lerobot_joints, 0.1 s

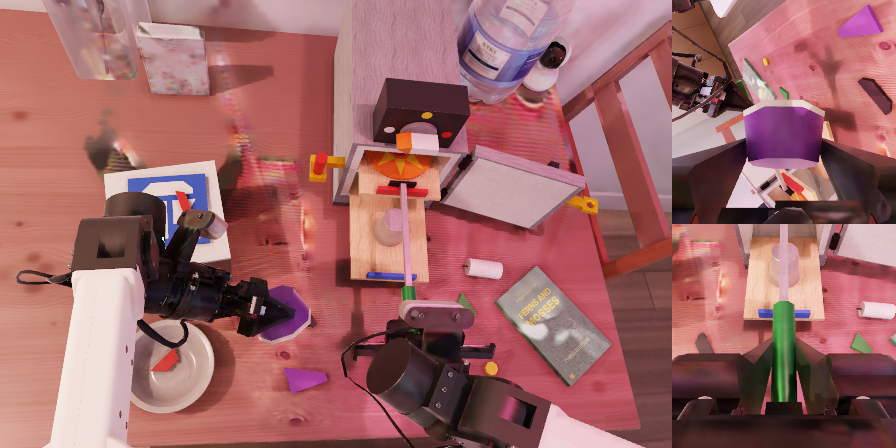R joints 59 101 80 -44 41 53, 304 -10 162, 72 -6 -70, -7 -100 2, 18. L joints 2 100 86 -82 55 29, 307 173 209, -4 -82 -58, 37 52 -77, 58. Camera 147 201 847, 38 -16 -91, -6 -99 15
{"right_j1.pos": 59.0, "right_j2.pos": 101.4, "right_j3.pos": 80.3, "right_j4.pos": -43.8, "right_j5.pos": 41.2, "right_j6.pos": 53.3, "right_grip.pos": 20, "left_j1.pos": 2.4, "left_j2.pos": 99.9, "left_j3.pos": 86.1, "left_j4.pos": -81.9, "left_j5.pos": 54.9, "left_j6.pos": 28.9, "left_grip.pos": 67}

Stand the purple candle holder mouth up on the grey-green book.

{"right_j1.pos": 64.0, "right_j2.pos": 99.2, "right_j3.pos": 78.3, "right_j4.pos": -48.8, "right_j5.pos": 43.2, "right_j6.pos": 59.8, "right_grip.pos": 0, "left_j1.pos": 2.4, "left_j2.pos": 100.1, "left_j3.pos": 86.4, "left_j4.pos": -83.2, "left_j5.pos": 55.4, "left_j6.pos": 29.2, "left_grip.pos": 54}
